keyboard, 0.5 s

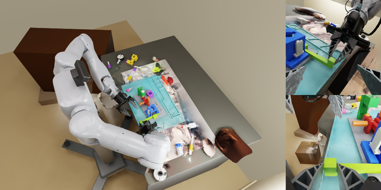R -11 1084 533, -42 51 75, 87 0 49, 18. L -69 1038 589, 71 39 -58, -53 -26 -81, 82. Camera 1118, 0 82 57, 100 0 0

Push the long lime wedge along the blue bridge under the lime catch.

R> d9 w5 x16
